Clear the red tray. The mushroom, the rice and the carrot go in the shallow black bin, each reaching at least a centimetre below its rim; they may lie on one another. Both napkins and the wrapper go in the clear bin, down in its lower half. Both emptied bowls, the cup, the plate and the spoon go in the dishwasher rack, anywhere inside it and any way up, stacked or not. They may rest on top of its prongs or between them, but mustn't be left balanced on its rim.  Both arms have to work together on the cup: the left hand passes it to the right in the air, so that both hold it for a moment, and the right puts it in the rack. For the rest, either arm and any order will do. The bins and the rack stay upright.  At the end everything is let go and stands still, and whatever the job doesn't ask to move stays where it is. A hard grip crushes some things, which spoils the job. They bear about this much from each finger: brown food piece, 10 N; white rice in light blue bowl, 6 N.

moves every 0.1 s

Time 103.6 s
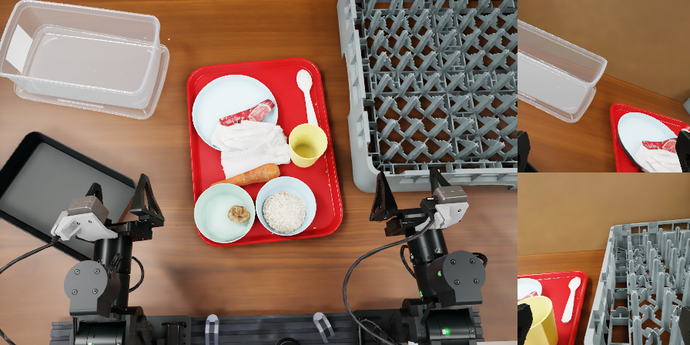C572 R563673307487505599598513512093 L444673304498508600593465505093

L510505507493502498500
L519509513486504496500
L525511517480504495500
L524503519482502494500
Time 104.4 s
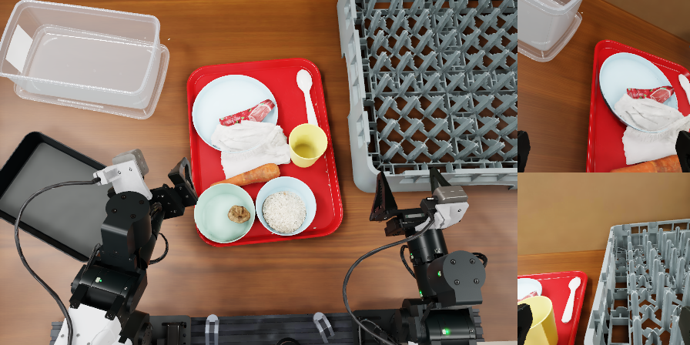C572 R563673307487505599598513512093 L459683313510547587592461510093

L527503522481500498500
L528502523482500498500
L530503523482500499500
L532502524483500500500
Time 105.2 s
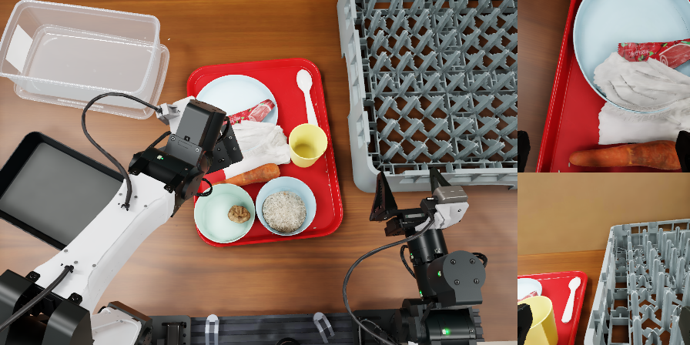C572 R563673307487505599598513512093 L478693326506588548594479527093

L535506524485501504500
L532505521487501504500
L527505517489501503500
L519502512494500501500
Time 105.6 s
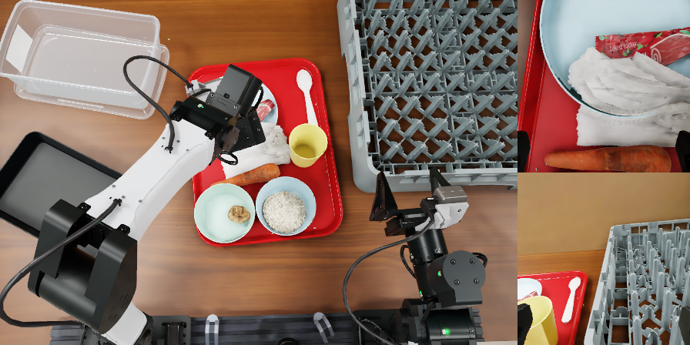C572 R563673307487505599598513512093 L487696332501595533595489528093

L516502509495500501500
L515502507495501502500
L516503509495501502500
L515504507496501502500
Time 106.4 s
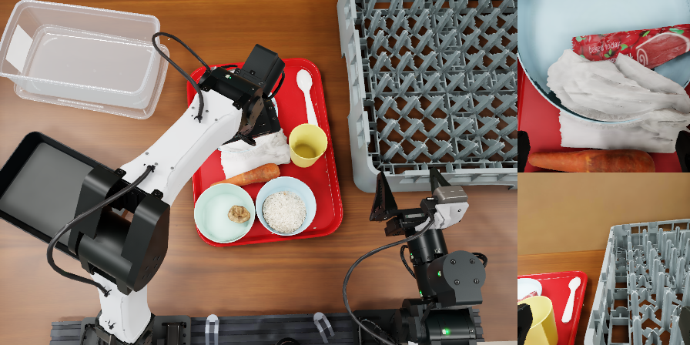C572 R563673307487505599598513512093 L492697336496597522596498529093

L510503504
L507502503
L506501501
L506501501
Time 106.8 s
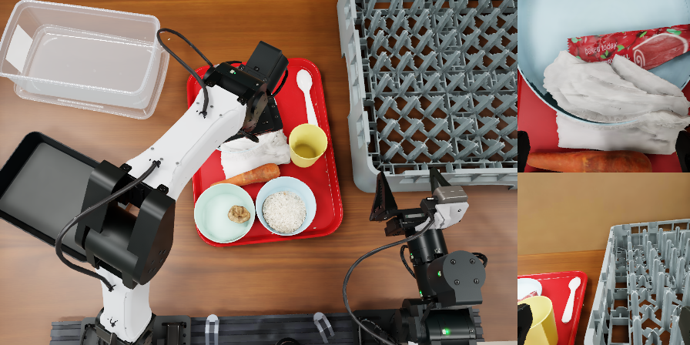C572 R563673307487505599598513512093 L493697337495598521596498528093

L505502501
L506502501
L505502500
L505502500
L505502500
L505502500
L506502500
L505502500
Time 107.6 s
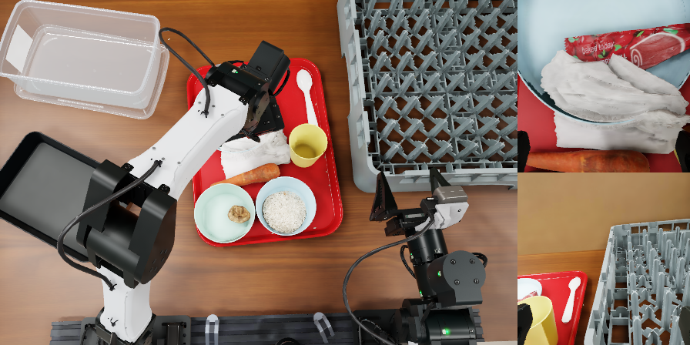C572 R563673307487505599598513512093 L494698337495598521596499528093

L503502500
L502501501
hold
hold
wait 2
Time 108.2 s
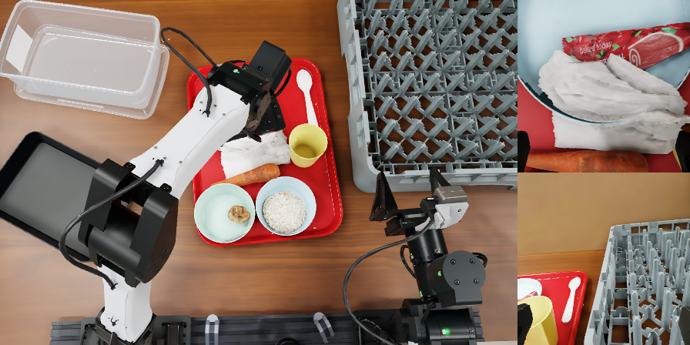C572 R563673307487505599598513512093 L494698337495598521596499528093

hold
hold
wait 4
L496514504500503500489
L493528509501507500489
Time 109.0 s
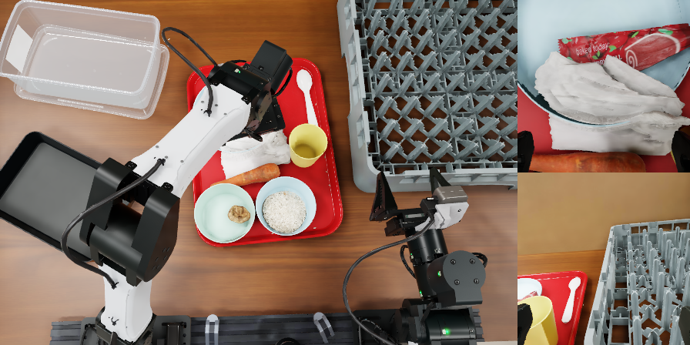C572 R563673307487505599598513512093 L495699338497597523596497527085

L489538509499510501494
L485546501496508503500
L484543500496505503500
L487537498497503503500
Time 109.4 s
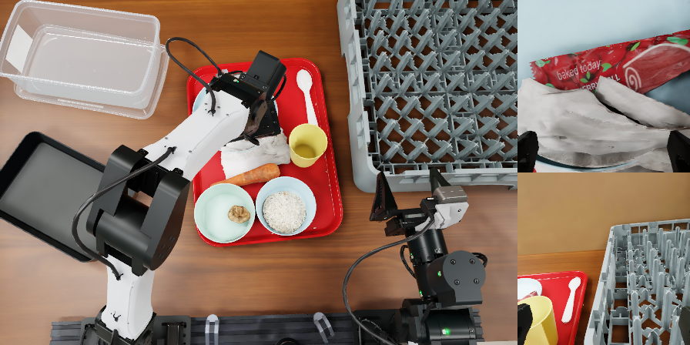C572 R563673307487505599598513512093 L495710341498597523598497520082

L488531498497502502500
L488524497498502502500
L488521495498501502500
L488520492497501502500
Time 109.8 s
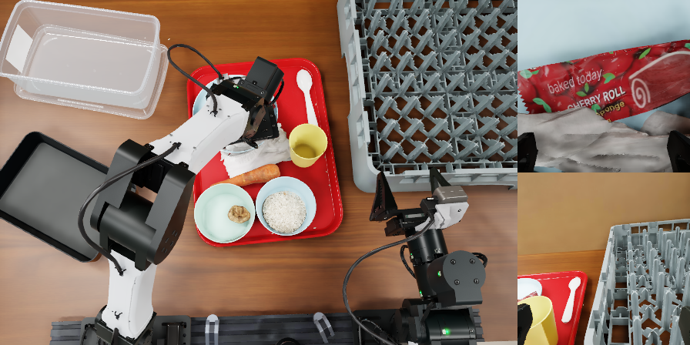C572 R563673307487505599598513512093 L494715342499597524598496519082

L488521490496501502500
L487523489496501503500
L487524488496501503500
L486525486495501503500
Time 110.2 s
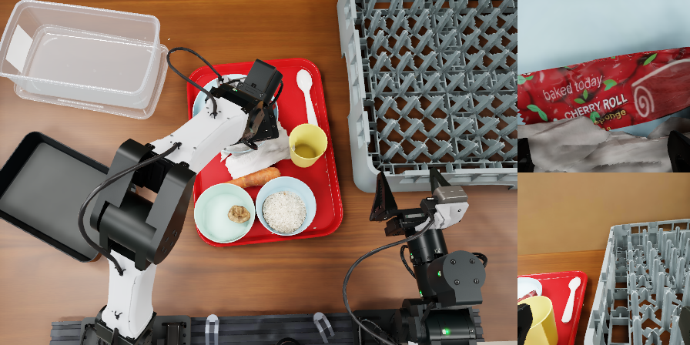C572 R563673307487505599598513512093 L494716342500597526598495520082

L486526485494501503500
L487523486494501503500
L488519489495501503500
L488519489495501503500
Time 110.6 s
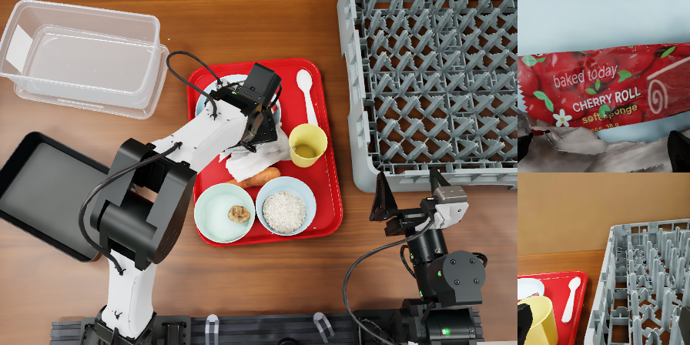C572 R563673307487505599598513512093 L494718341499597525598495520082

L488519489495501503500
L488519489495501503500
L488519489495501503500
L488519489495501503500
L488518489495501503500
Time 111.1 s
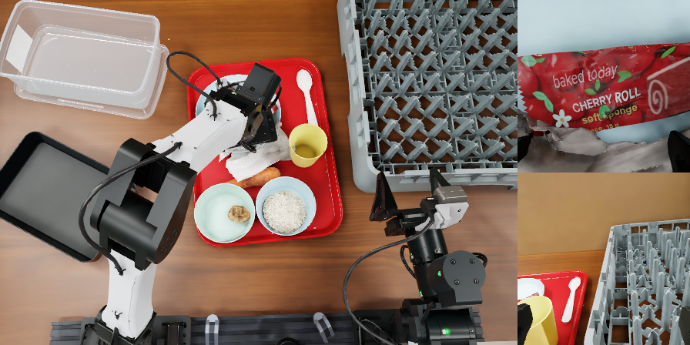C572 R563673307487505599598513512093 L494718342500597525598495519082

L488518489495501503500
L488518489495501503500
L488518489495501503500
L488518489495501503500
L488518489495500503500
L488518489495500503500
L488518489495500503500
L488518489495500503460
L488518489495500503460
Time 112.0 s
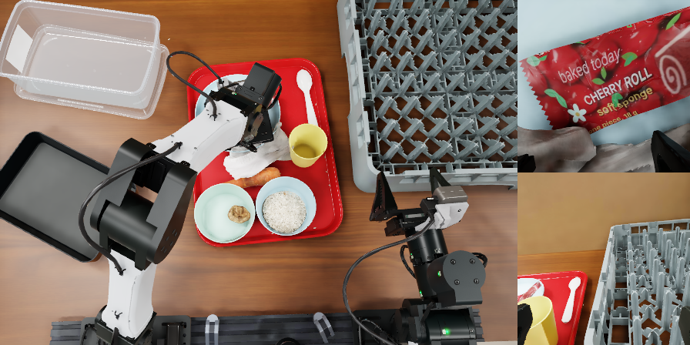C572 R563673307487505599598513512093 L495718342502596526598493519053

L485518488495500505460
L484518487494500505460
L487517488495500504468
L496516488495501501489
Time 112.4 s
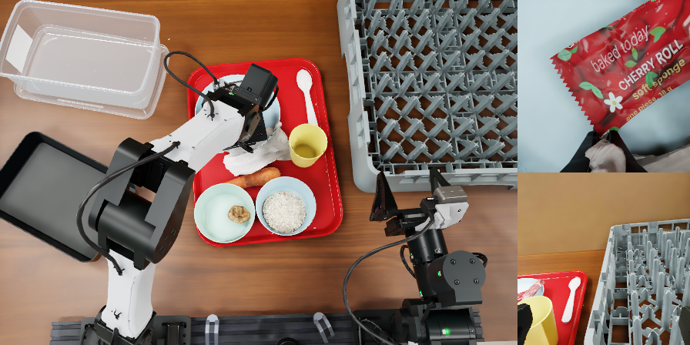C572 R563673307487505599598513512093 L491718342497596526598498519010

L497516488495501501490
L497516488495501500491
L497516488495501500491
L497516488494501501491
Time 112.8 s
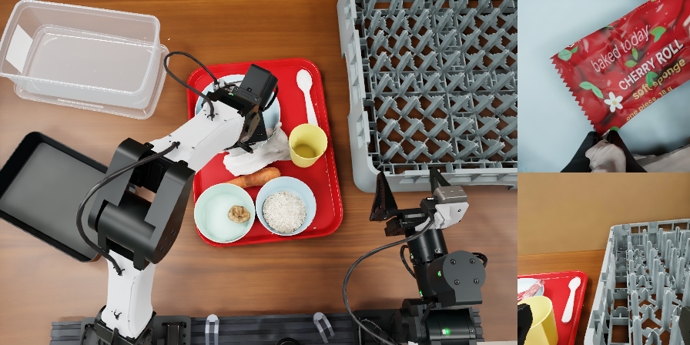C572 R563673307487505599598513512093 L491718342497596526598498519010

L497516488494501501491
L497516488495501500491
L498515489495501500491
L497516488494501501491
L497516488494501501491
L497516488495501500491
L497515489495501500491
L497516488494501501491
R494503501494497498500 L499504491497501499491
R488507501488494495500 L501492495500501497491
R486505501486493494500 L502478498504501496491
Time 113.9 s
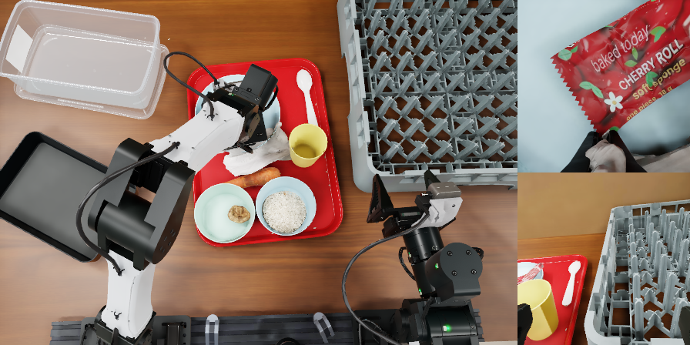C572 R562678307485517597598513512093 L491718342497596526598498519009

R485494501490492493500 L504464500507501494491
R486490501493492494500 L506452505510501492491
R486492501492492494500 L508438510514501491491
R485493501492491494500 L508430512516501490491
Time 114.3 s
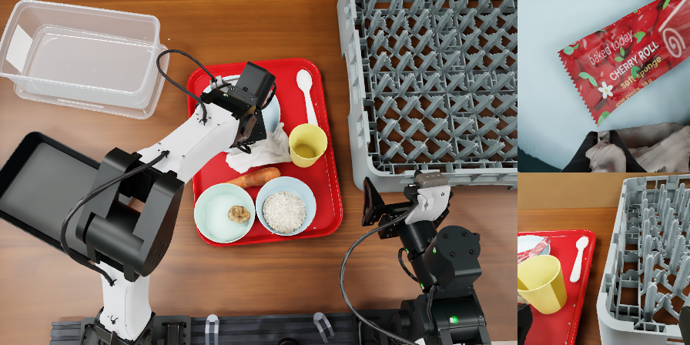C572 R558680307480532593598510517093 L492711341502595531598492519009

R485492502493490494500 L506429511516500491491
R488490502496492496500 L505444507512500493491
R487491502496492496500 L496448510511501495491
R485493502494491495500 L487446515512502496491
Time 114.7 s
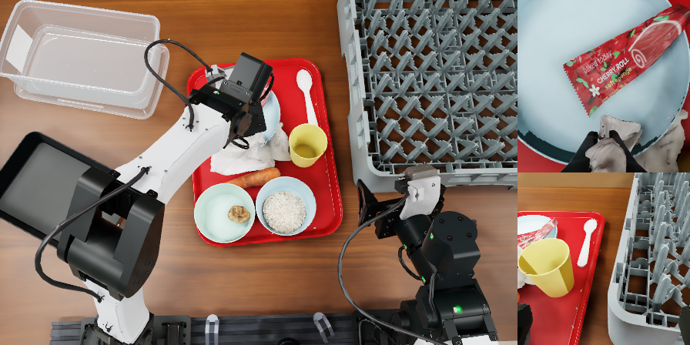C572 R555682307476542588597508523093 L492701342505593537598488517009

R484493502493490495500 L483440519513502496491
R485493503493490495500 L476440525514502497491
R484492503493490495500 L473444529514503498491
R484492503493489495500 L469448530513504499491
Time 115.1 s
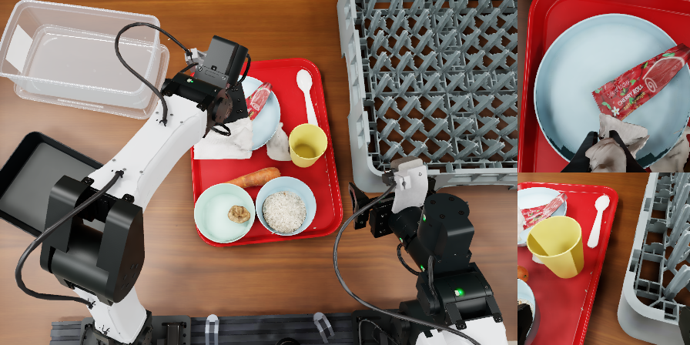C572 R552684307472555579595507529093 L483693348504591542598488517009

R487490503497491497500 L478454523512504499491
R487491503497491497500 L478453523512505499491
R485492502495490497500 L476452524512505500491
R483493503493489496500 L469449529513505500491
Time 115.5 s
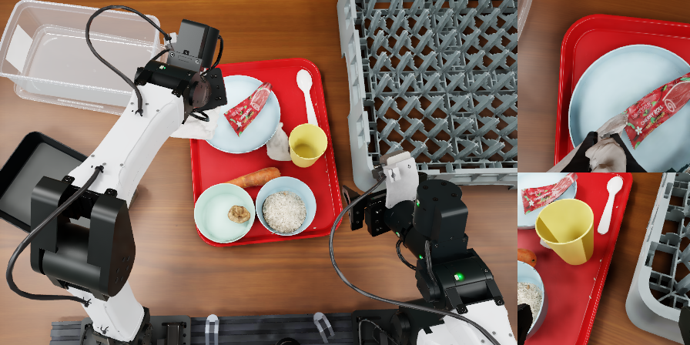C572 R549686307469563571593507535093 L473689354504589545598489514009

R486491504497491497500 L476454524512504500491
R486491504497491498500 L476458522511505501491
R486492504495491497500 L475459522511505501491
R484493504493489497500 L469458527511505501491
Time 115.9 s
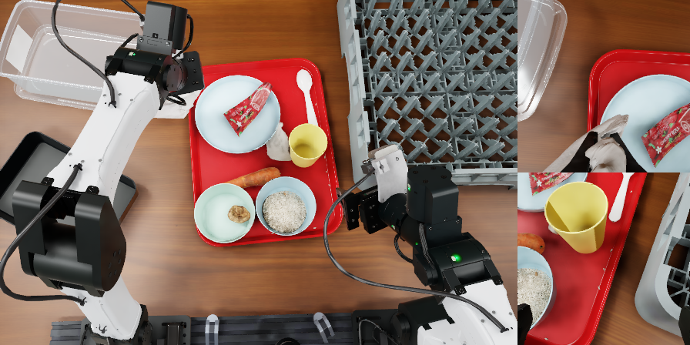C572 R546687306467571562591507540093 L464683359503587549599490512009

R486492505497491498500 L476464522510504501491
R486492504497491498500 L477468522509505502491
R485493503495490498500 L475471523508505502491
R483492505494489498500 L468468527509505502491
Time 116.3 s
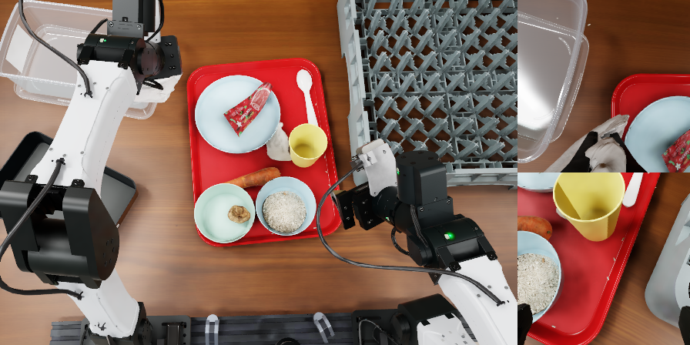C572 R544689306466578552589508546093 L454679365502585553599492509009

R486492505497491499500 L474470521508504502491
R485492505497490499500 L475469520509505502491
R484494504495490499500 L474469522509505503491
R482495505493488498500 L468467526509505503491
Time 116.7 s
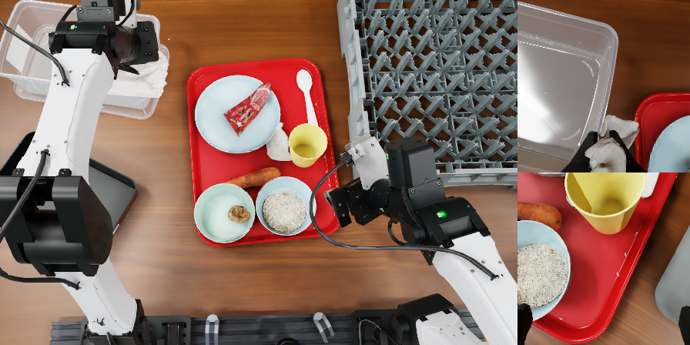C572 R541691306465584542585510551093 L445675371501583556600495507009

R485494504496490499500 L474470520508504502491
R485493505497490499500 L475471520509505502491
R485494504496490499500 L475470521509505503491
R484495505495490499500 L472470522509505503491
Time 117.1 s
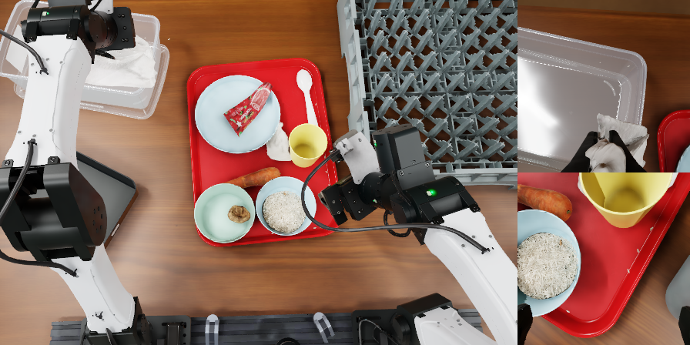C572 R539692306465588533582512555093 L436673376500581558600497504009

R485495504495491500500 L474471519508504503491
R485495504496491500500 L480477516508504503491
R486494504497491501500 L485481514508504502491
R487495504497492501500 L488484513508504502491
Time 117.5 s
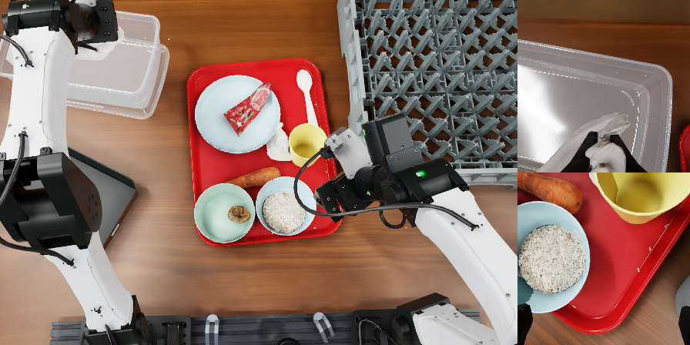C572 R536693306465591523579515560093 L428672380499580559600500502009

R488494504498493501500 L489483513508504502491
R488494504499493501500 L490481512509503502491
R488494504499494501500 L491479512509503501491
R489494504499494501500 L491480510508502501491
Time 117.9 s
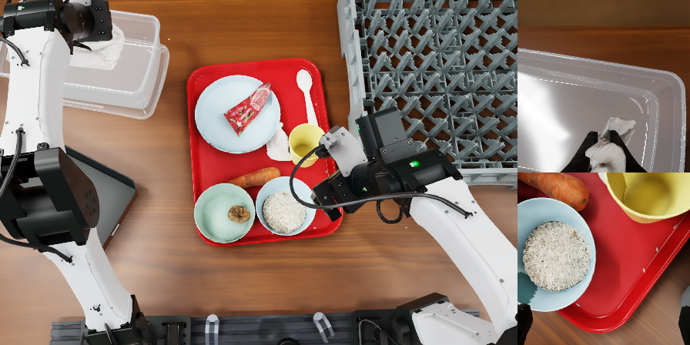C572 R535693306466592518577517562093 L425674382499579561600501500009

R489494504499494501500 L491483509507502501491
R490494504499495502500 L492482510507502501491
R491494504500495502500 L494480509507502501491
R491494504501496502500 L496478508507501501491
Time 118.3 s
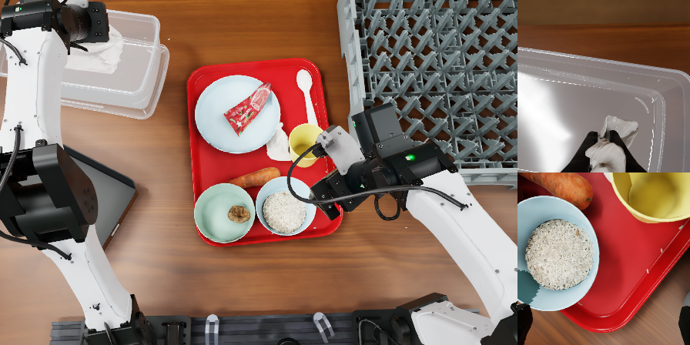C572 R534694306466593515576518563093 L424676383499579561600501499009

R492493504501496502500 L497476508508501501491
R492493504501497502500 L498475508508501500491
R492493504501497502500 L498476507507501500491
R492494504501497502500 L498476506507501500491
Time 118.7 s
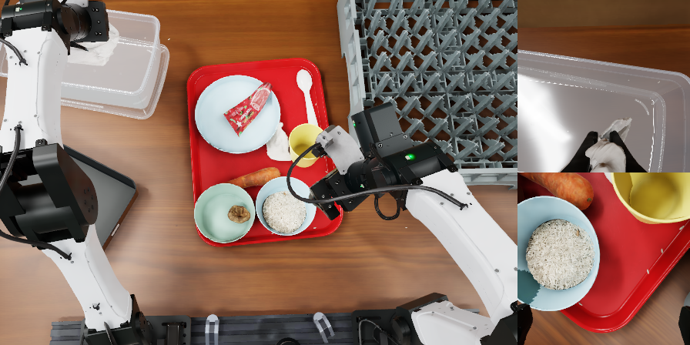C572 R534694306466593515576518563093 L424675383499579562600501499009

R493494504501497502500 L498476506507501500491
R493494504501497502500 L498476506507501500491
R492493504501497502500 L497477506507501501491
R493493504501497502500 L497476506507501501491
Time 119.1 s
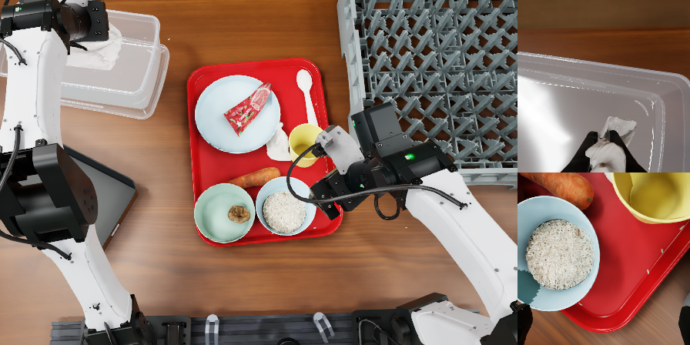C572 R534694306466593515576518563093 L424675384500578562600501499009

R493494504501497502500 L498478505506500501491
R493494504501497502500 L498478505506500500491
R493494504501497502500 L498479504506500500491
R493494504501497502500 L498480504505500500491
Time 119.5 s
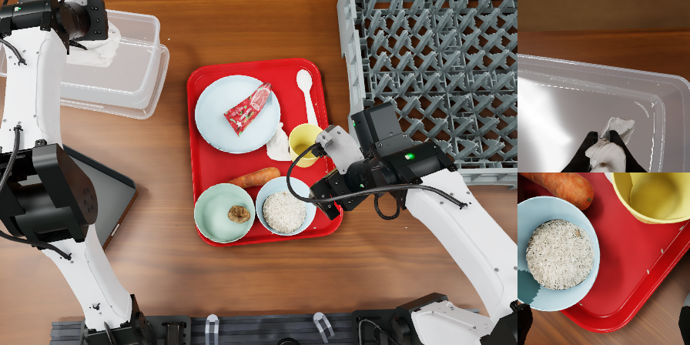C572 R534694306466593515576518563093 L424674384500578563600502499009

R493494504501497502500 L498480504505500500491
R493494504501497502500 L498480504505500500491
R494495502501497502500 L498483503505500500491
R496497501 L498484503504500500491
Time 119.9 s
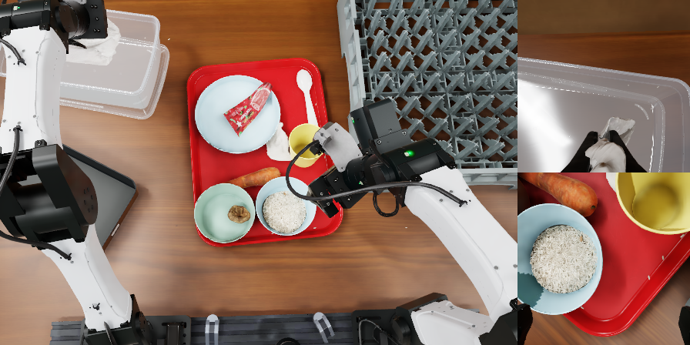C572 R533692307464592515574518565093 L424673384500577563600502499009

R497498500 L498484502504500500491
R498499500 L498484502504500500491
L498484502504500500491
L498484502504500500491
L498484502504500500491
L498484502504500500491
L499484502504500500491
